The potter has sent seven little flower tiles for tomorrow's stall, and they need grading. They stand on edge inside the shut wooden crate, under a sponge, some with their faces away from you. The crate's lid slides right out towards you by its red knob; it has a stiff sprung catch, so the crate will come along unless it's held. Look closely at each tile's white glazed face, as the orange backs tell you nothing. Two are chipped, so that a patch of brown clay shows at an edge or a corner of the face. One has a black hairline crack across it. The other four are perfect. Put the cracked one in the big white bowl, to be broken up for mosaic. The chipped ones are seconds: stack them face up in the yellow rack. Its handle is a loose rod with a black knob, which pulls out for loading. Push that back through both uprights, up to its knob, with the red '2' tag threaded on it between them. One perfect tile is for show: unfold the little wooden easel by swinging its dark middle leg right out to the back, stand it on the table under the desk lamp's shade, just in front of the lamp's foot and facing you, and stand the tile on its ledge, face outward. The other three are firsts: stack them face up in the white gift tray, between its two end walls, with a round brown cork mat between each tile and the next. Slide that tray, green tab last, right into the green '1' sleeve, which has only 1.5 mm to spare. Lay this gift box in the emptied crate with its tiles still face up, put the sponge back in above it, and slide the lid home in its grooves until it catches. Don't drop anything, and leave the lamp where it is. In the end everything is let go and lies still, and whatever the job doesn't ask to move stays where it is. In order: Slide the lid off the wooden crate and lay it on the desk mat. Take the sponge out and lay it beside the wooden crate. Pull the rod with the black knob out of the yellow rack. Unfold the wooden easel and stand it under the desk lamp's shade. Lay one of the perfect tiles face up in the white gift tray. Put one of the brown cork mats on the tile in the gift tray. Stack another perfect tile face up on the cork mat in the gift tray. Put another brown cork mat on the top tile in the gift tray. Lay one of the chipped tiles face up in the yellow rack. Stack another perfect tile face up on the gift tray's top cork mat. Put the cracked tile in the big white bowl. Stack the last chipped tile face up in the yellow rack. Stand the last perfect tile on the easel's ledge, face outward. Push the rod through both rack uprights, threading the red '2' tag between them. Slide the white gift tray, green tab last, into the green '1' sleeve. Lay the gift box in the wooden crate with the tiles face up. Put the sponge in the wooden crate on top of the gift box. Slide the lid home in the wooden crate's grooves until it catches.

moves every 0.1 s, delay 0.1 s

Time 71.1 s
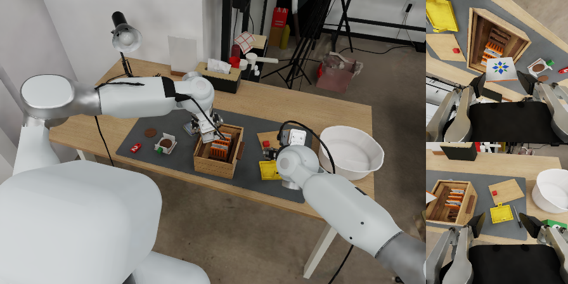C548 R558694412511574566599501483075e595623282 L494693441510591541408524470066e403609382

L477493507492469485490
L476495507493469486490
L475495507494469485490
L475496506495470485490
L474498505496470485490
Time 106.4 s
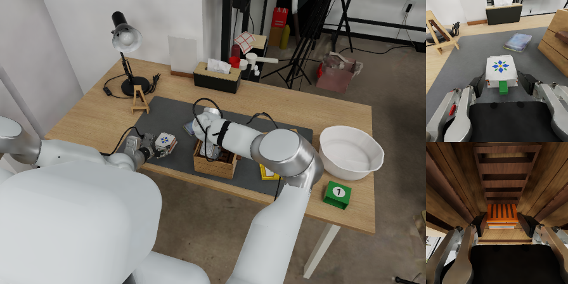C548 R511727452515583553404500527066e545620349 L449731457532554578593500462066e360632372

L500501499500500500512
L500502499
L501502498
L501501498
hold
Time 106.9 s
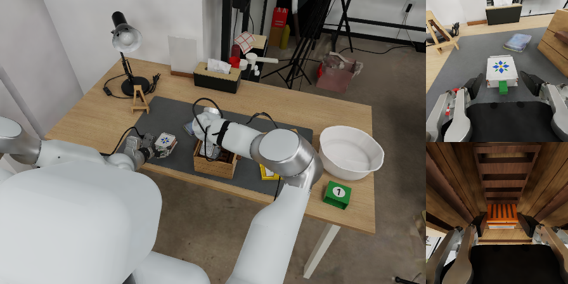C548 R511727452515583553404500527066e545620349 L449731457532553578593500462078e360632372

hold
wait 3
R500495500 L499494498
R500490501 L498488496
R500481502 L496477494
R500475502e511501495 L496471492
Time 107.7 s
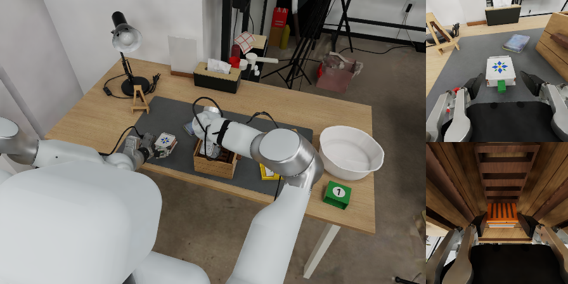C548 R511724452515584553404500527066e546619348 L449728455532554578593500462078e358631371

R500469502e514501494 L497475494
R499468502 L498481495e487498489
R498456502501500501490 L498491498e491501493
R500445503501501502490 L500494500
R509450504503509508490e518494488
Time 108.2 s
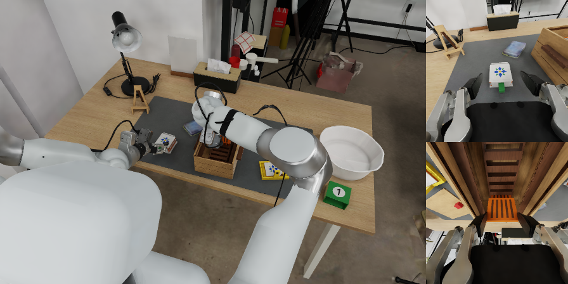C548 R511706453515584552404499528066e551617344 L448720453532553578593500462078e354628367

R516461504504516514490e527505486
R523476501505521521490 L512492501498499501500
R524481502506524523490 L524485502495499502500
R530485500506526523490 L548472504494499502500
R530487499506526523490 L556467506493497503500
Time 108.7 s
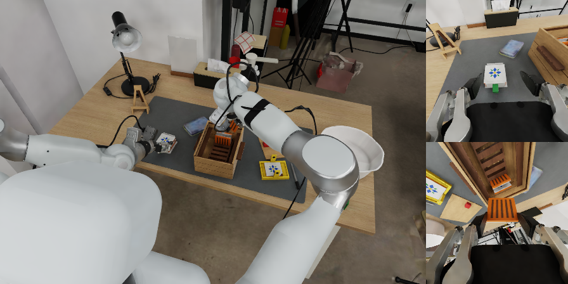C548 R523693454507582556428466560066e564618336 L456717452528561574594500465078e362626371

R536489498505527523490 L567471505493499503500e550493528
R538491497505527523490 L567479507493498502500e553501527
R542493496505527522490e529524476 L568491506491497502500
R544496495505528521490e526526477 L569495506491497502500
R545498494504529521490 L568496507491497502500e568511518
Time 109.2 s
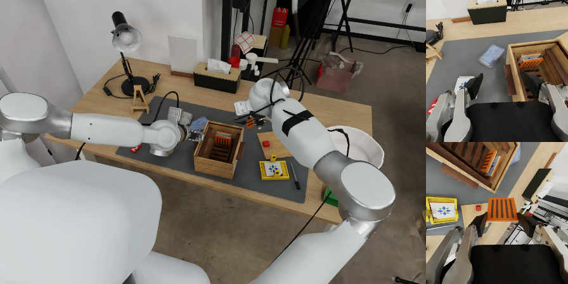C548 R545689452505579561484440579066e578627324 L489710453521573565595500469078e388623383

R547498494504528521490 L567498507490496503500e568519514
R550499494505528520490 L553498506491497502500
R553500494505529520490 L539497506494497500500
R551503493505530520490 L516498507498497500500
R552503493506530520490 L506500503e504515502
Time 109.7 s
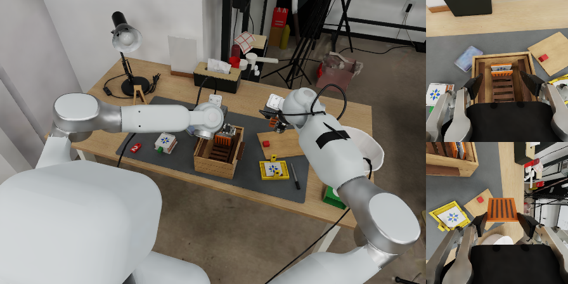C548 R570690449510576564546439565066e586634314 L512709454516581556596500473078e412628387

R552507492506529519490 Le496516503
R561508491506531516490 L500502499
R566511490507533516490
R567514488507534516490e504492487
R560517488507532515490e506507490
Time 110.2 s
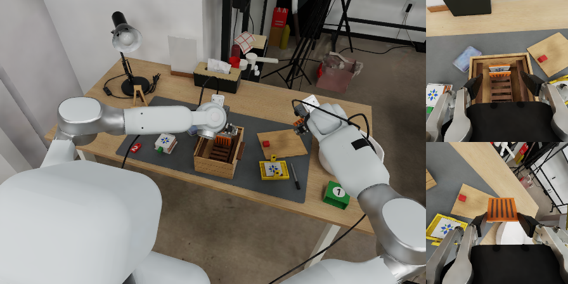C548 R596696445521573565589458519066e589629306 L512710454515582556596500473078e413632388

R554516491508530514490 Le497510501
R553519491508530516490 Le497511501
R553519492509531516490 L500502499
R554516492509531515490
R554518491509531516490e498514507
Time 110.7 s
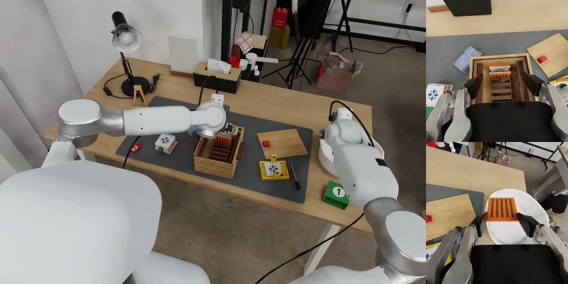C548 R623705440536572559592485463066e591636304 L512709455516582556596500473078e413633388

R543513494507524512490e497508508
R532508496505517508490
R515503499503508504490
R506499501502503501490
R500497502
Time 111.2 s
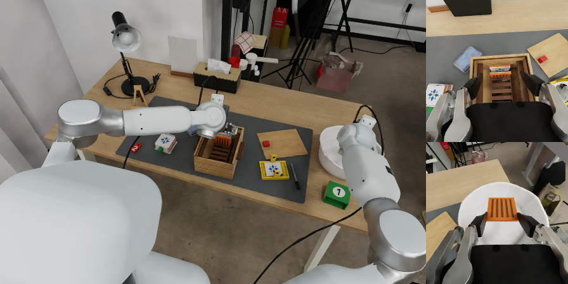C548 R637710438542573554580499439066e590640307 L512709455516582556596500473078e412634388

R499498502
R498498502
R498498502
R499498502
hold
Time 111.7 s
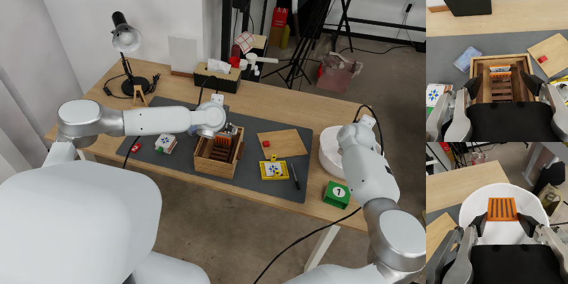C548 R636709438542573554580500439066e590640307 L512709455516581556596500473078e413634388

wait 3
R502510502 L501508503
R504521505 L502516506
R506536507498500500490 L502526507
R509545507 L502530508
R510545506498500500490 L501529505e504523501
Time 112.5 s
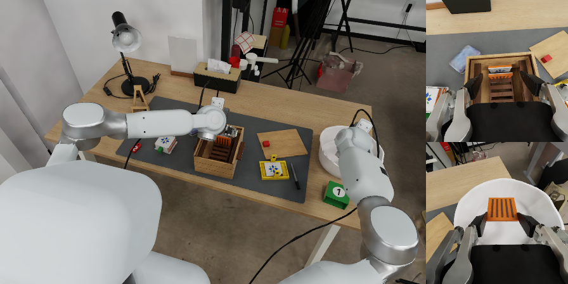C548 R637720442540573555580501440066e588644312 L513717457516581556596500473078e414638388

R511541503 L500525502e502523500
R508529501 L502519498
R505523498 L502512499
R503512498 L502505500499500500460
R502505499 L501502500499500500460
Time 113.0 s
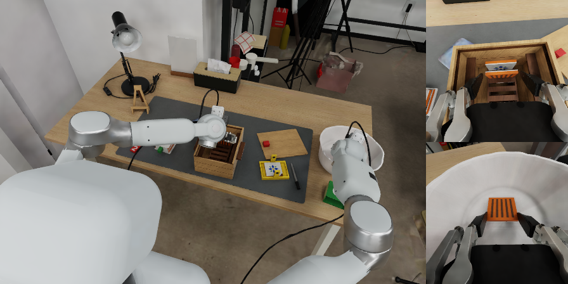C548 R640734443540574554580501440066e584650318 L512725458515582555596500473069e415645388

L501500500500500500460
L501500500500500500460
L501500500500500500460
L501500500500500500460
R500500499499500500514
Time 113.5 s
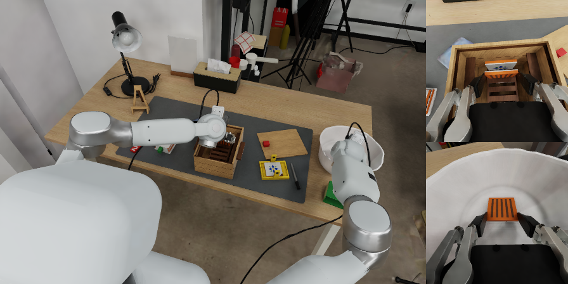C548 R640734443540574554580500440066e584651318 L512725458515582555596500473066e415645388

R500500499499500500511
R500499500500500500510
hold
hold
hold
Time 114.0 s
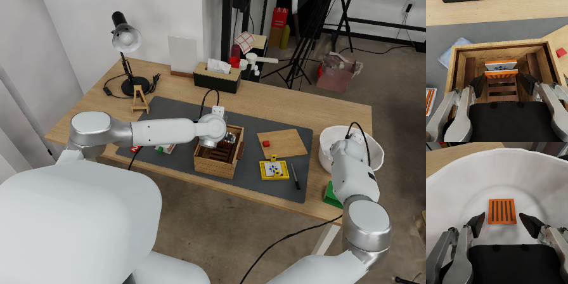C548 R640734443540574554580500440076e585649317 L512725458515582555596500473066e415644388

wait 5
R498488498 L500495500
R496476495 L501490501
R493458493 L500481502
R488448493 L500474503
R480446495 L501468503
R472451497501497501500 L500466504e495493500
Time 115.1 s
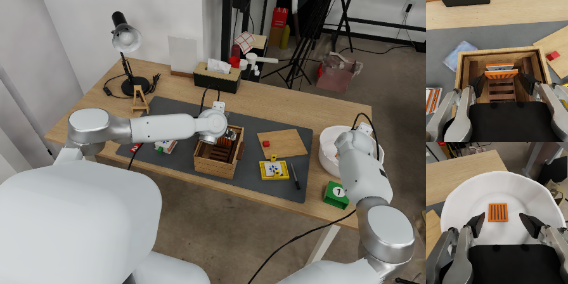C548 R638715438542574552579499439076e589643310 L513718458515583554596500473066e415641388

R453464500501494503500 L499455504e494490500
R441473503502494504500 L499447504502500499490
R431480504501493504500 L500450500511502497490
R431480504502492503500 L500460496519503496490
R433478504502492503507 L498478486526505497490
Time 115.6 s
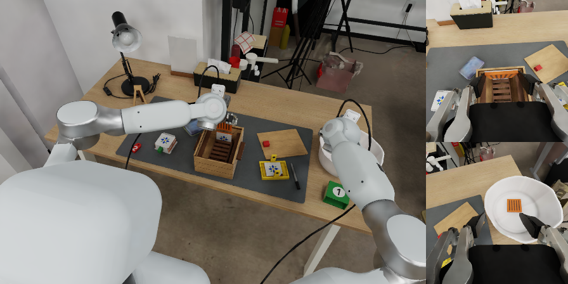C548 R611702438532575557584504446076e591637303 L513697459518573565596501472066e410637388

R433479502501493504507 L499484483531506496490
R432478503501493504505 L499492479531506496490
R432478504502492503500 L497496478531505497490e492524500
R433479503502492503500 L497496480532504497490e499529500
R433479502501493504500 L496498481531504496490
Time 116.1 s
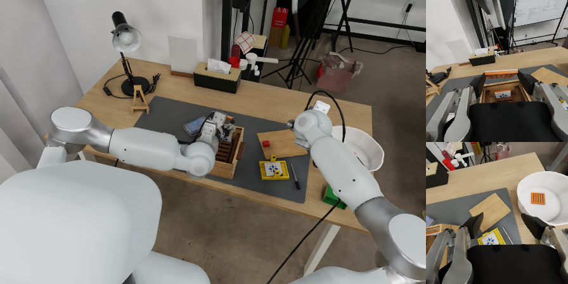C548 R579693438521576561589510456082e591634305 L512686452529521593594511468066e405643388

R433478503500493504500 L497498482531503496490
R433478503501493503500 L497496483531502496490
R434478503501493503500e491498518 L497497484532500496490e499573488
R433479502500492503500e489499521 L495495486533499495490e486597477
R433480502500493504500 L487503494524496495490e487582475
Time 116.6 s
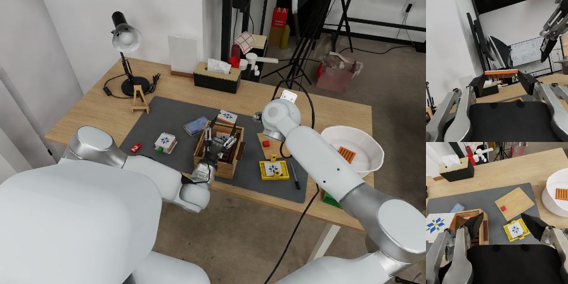C548 R546683439509577563593515467082e586630313 L514679442534462586594520472066e408662386

R434481501500493504500 L486505500517496496490e495552479
R435479502500493503500 L491501502508497498490
R436478502500494503500 L495501503
R449482502501495503500e484504523 L498498501e493516491
R465486502501496502500e489508517 L498498501e491521488
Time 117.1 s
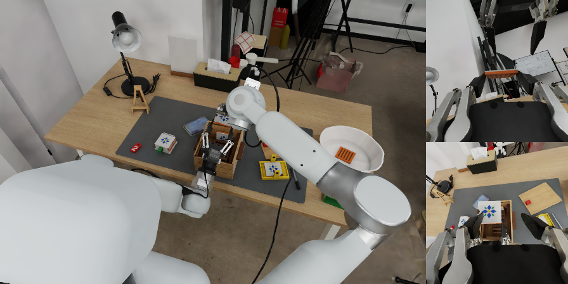C548 R515674439499578563595520477082e579627323 L512680441531449580595522477066e406682379

R482496500 L494501503
R492499500 L497498502
L500498501
L500498500
hold
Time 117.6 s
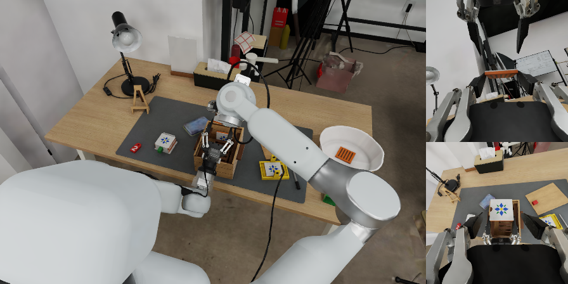C548 R511673439497578563595521478082e577629326 L511680442529449581595521478066e404685377

hold
hold
hold
hold
hold
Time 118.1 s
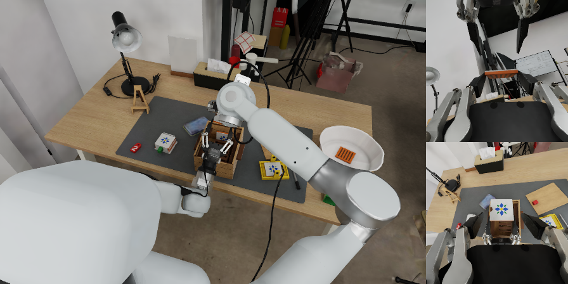C548 R511673439497578563595521478082e577630327 L511680442529449581595521479066e404686377

R499508506
R499517512
R501524516
R502526517
R502520513
R502514508e496510506
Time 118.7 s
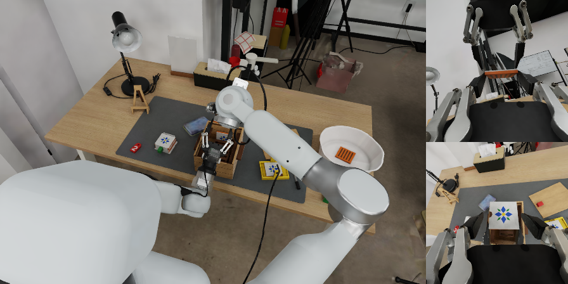C548 R510682446496578562595522479082e575633330 L511680442529449581595521478066e404686377

R501506504500501499460e498507503
R500502501500500500460
R500499501500500500460
R500499501500500500460
R500499501500500500460
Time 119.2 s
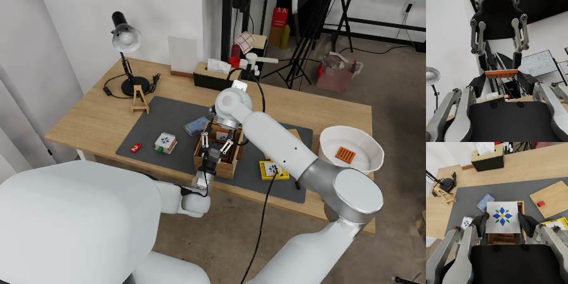C548 R511684447497578562595521478066e574635331 L511680442529449581595521479066e404686377

R501499500500500500460
hold
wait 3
L501500500500501500517
L501500500500501500517
L500500500500500500515
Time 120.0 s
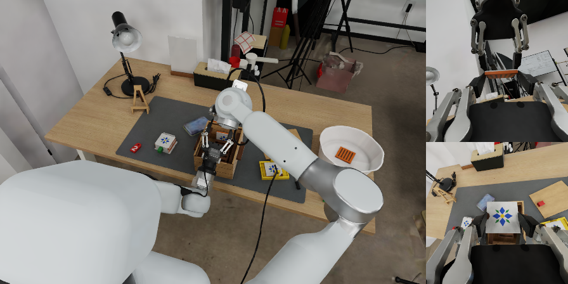C548 R511684447497578562595521478066e574635331 L511680442530449581595521478077e404686377

L498500501500499500506
hold
hold
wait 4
R501494494 L497505492
R503488488 L494510484
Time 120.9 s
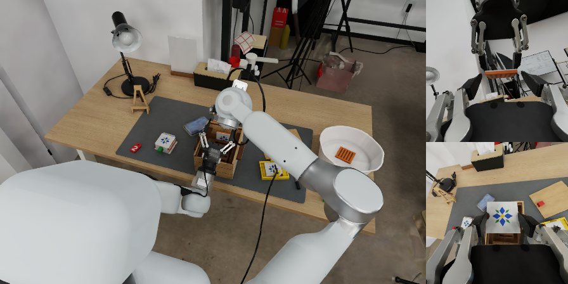C548 R511683446497579562595521478066e576636328 L510680441529449581596521479082e400687375

R517504481503497497490 L480516483490501502500e465519483
R531524477504494495490 L465518487481502504500e441517477
R540545471503493493490 L447511497471501503500
R540549470503492493490 L444504501465502504500
R540550468503492493490 L444495500464502503500e428474480
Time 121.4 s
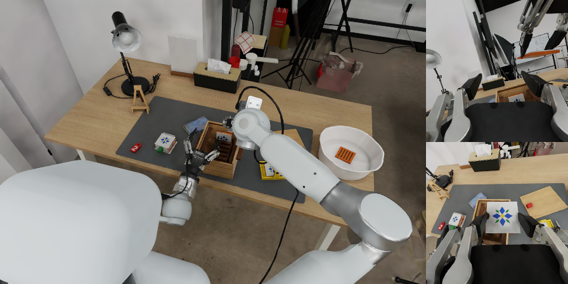C548 R527692437498573568598514489066e586640313 L491692439533488594593519470082e378686369

R541549469504493493490 L446490500466501503500e438472477
R540549468504493493490 L445493501465499503500
R541550468503493493490 L444490504466498504500
R532540475501495495490 L444487507467498505500
R523531481500498497490 L440488510467496506500
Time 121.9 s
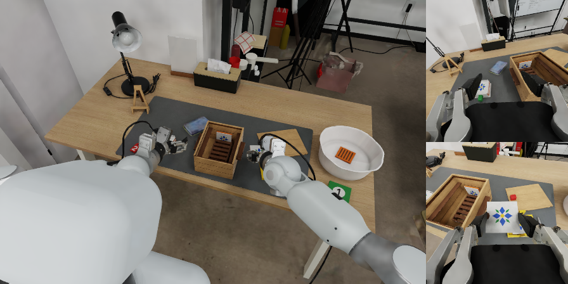C548 R548713423498568574600502501066e595647291 L464696438530553580592505462082e354670362

R509515491 L450487512475496504500
R503509495 L461487514483496503500
R498502499 L479494509492497502500
R499502499 L493494507e497489500
R499502499 L500498501e497492499
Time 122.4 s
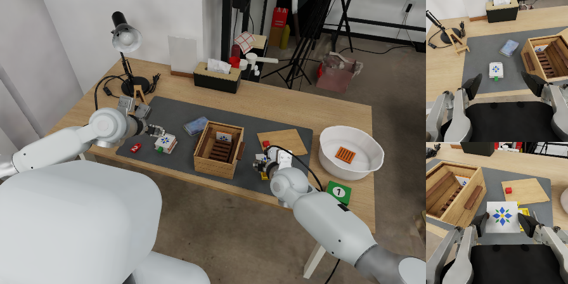C548 R550716421498567574600500502066e596648286 L449693441523574563594500466082e348659361

R499502499 L499499501
R499502499
R499502499
hold
hold
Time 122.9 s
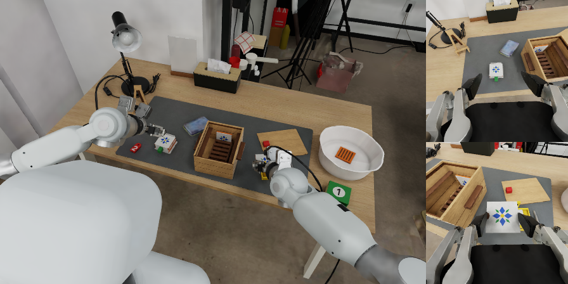C548 R550716421498567574600501502066e596648286 L449693441523574563594500466082e348658361

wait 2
R509503505503499500490
R517505511505499500490
R533511516507500500490
R538512522509499500490
R532520513505501499490
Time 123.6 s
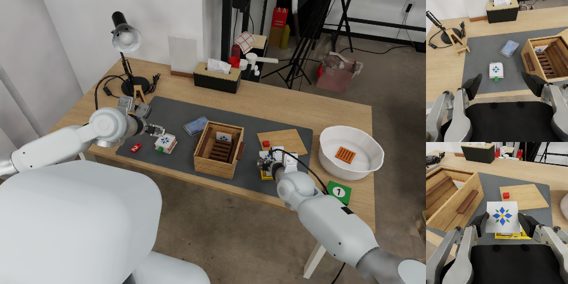C548 R558719428495558581600501506066e596649285 L449693441523574563594500466082e348658361

R519524505502502499490
R503517496498500500490
R502509490494500500490
R502504495490500500490
R502505501488500499490
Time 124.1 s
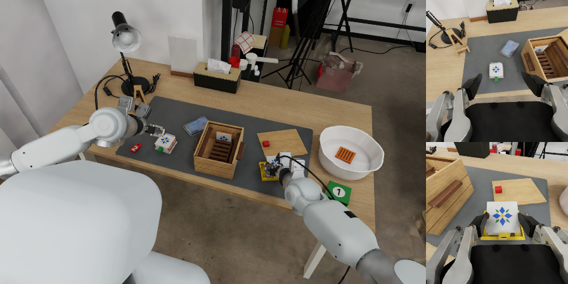C548 R562728426496564576600500505066e596650287 L449693441523574563594500466082e348658361

R502504505489500499490e497499518
R503504505489500499490e496498519
R503507504492501500490
R503508505496501500490
R504513501
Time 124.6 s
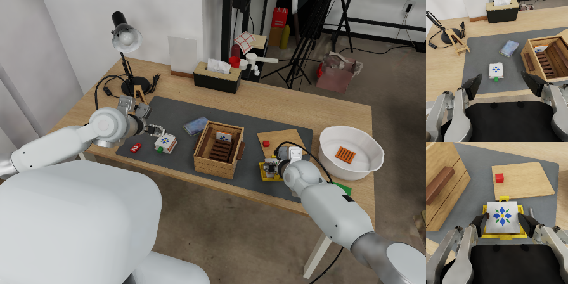C548 R562731428497576565600500505066e594649294 L449693441523574563594500466082e348658361

R502515500
R502510500e499497504
R501503500e500495503
R502498501500500500514
R501498501501500500513
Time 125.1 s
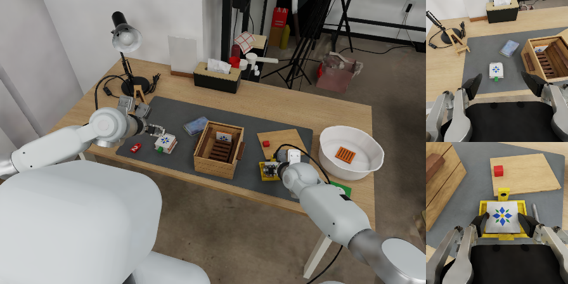C548 R562736427497577564600500505066e594649296 L449693441523574563594500466082e348658361

R501499501500500500512
hold
hold
hold
hold
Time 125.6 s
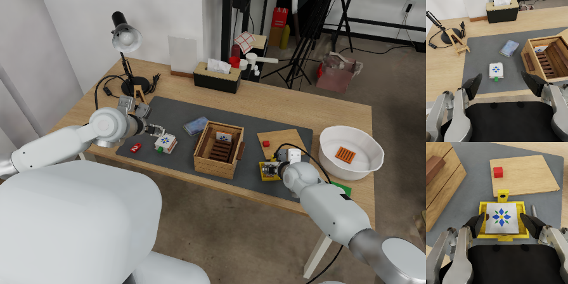C548 R563735428497576564600500505078e594648295 L449693441523574563594500466082e348658361

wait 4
R500491497
R500481495
R499467496
R496457497501501500500
R481455510501504500500
R467457522500505500500
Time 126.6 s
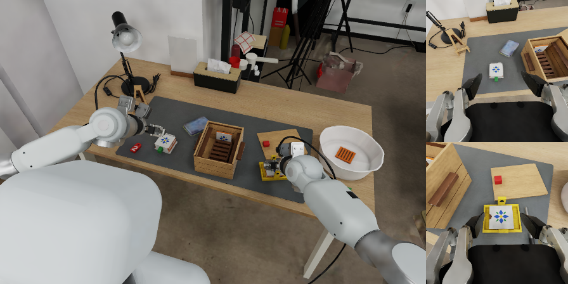C548 R562721426500577563600500500078e593644297 L449693441523574563594500466082e348658361

R455463530500505500500e485481544
R458467533500506499500e481479548
R458479534499507499500
R457487535499508500500
R454493537499508500500
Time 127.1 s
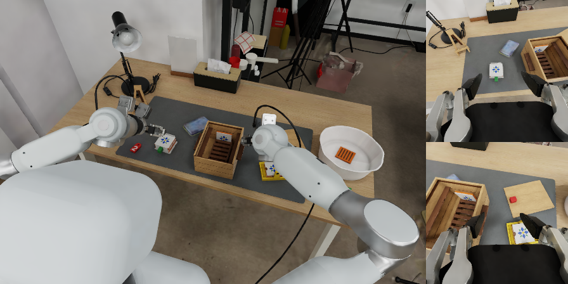C548 R539709442507579561599500489078e583639318 L449693441523574563594500466082e348658361

R453496538500508500500
R452499537499508500500
R453500536498509501500
R465499530499508501500
R477499522500506500500
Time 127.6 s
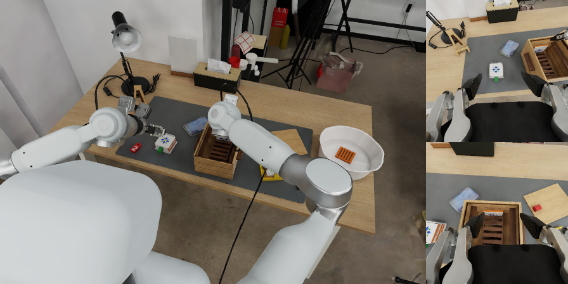C548 R514708459514581557597500476078e563639341 L449693441523574563594500466082e348658361

R492500511500504500500
R497500504
R503500501
hold
hold
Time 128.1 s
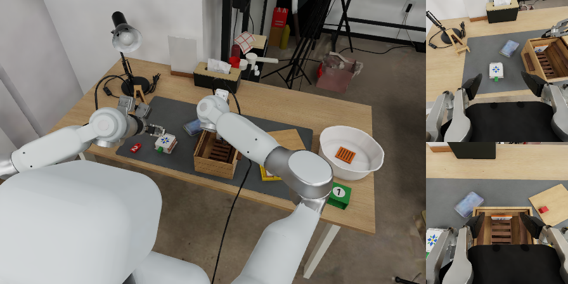C548 R512708462516581557596500473078e556640346 L449693441523574563594500466082e348658361

R501509501
R502518503
R503529503
R504536504
R503534502
R502529500
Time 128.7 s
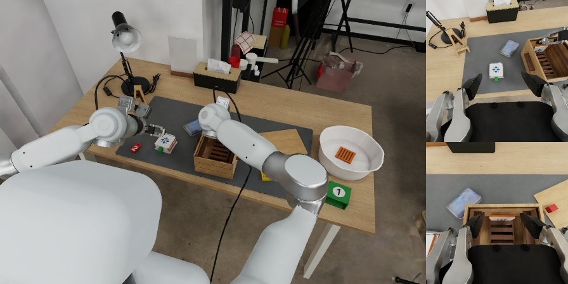C548 R514721463516581557596500472078e556645346 L449693441523574563594500466082e348658361

R500519500
R500514499
R500507500500500500460
R500503500500500500460
R500501500500500500460
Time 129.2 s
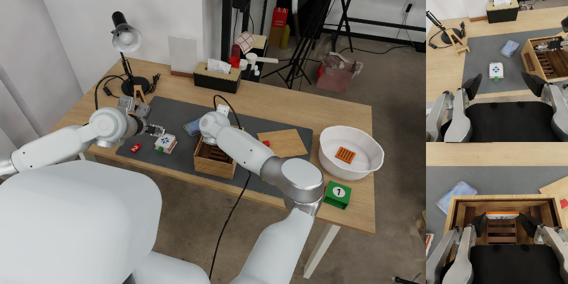C548 R514726463516581557596500472066e555648347 L449693441523574563594500466082e348658361

R500501500500499500460
R500501500500499500460
R501501500500500500460
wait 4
R500495500 L509499500508501498500
R501490500 L519498500515503497500
